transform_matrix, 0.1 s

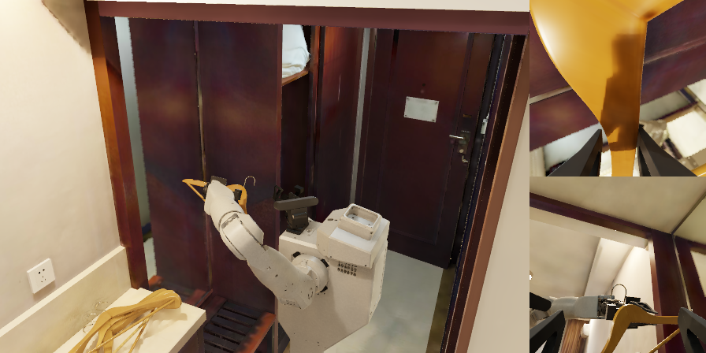R 303 -287 271, 8 49 87, 96 -26 6, 88. L 474 -2 368, 44 -82 -35, 4 41 -91, 27. Base. Head -43 18. Camera -534 1448 1196, 43 -81 -40, -88 -47 0
right matrix: -0.256 0.963 0.080 0.303 -0.832 -0.262 0.489 -0.287 0.492 0.058 0.869 0.271; gripper: 0.088
left matrix: -0.896 0.035 0.443 0.474 -0.391 0.408 -0.825 -0.002 -0.210 -0.912 -0.352 0.368; gripper: 0.027
base: 0.000 0.000 0.000
head: -0.754 0.312

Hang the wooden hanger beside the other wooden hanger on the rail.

right matrix: -0.089 0.994 0.066 0.325 -0.855 -0.110 0.508 -0.243 0.512 -0.011 0.859 0.240; gripper: 0.089
left matrix: -0.916 0.121 0.382 0.476 -0.316 0.368 -0.875 -0.036 -0.246 -0.922 -0.299 0.375; gripper: 0.000
